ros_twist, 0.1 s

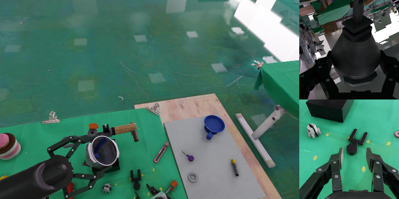R 395 -115 43, 81 30 -51, 34 -94 0, 43. L 445 -7 305, 40 -90 -18, 88 32 34, 80. Camera 220 -48 763, 63 -19 -75, -20 -98 7

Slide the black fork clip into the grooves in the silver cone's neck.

right_twist: {linear: {x: -0.005, y: 0.001, z: 0.000}, angular: {x: 0.02, y: -0.01, z: 0.02}}
right_gripper: {position: 0.043}
left_twist: {linear: {x: 0.010, y: 0.029, z: -0.021}, angular: {x: -0.30, y: 0.58, z: 0.22}}
left_gripper: {position: 0.066}
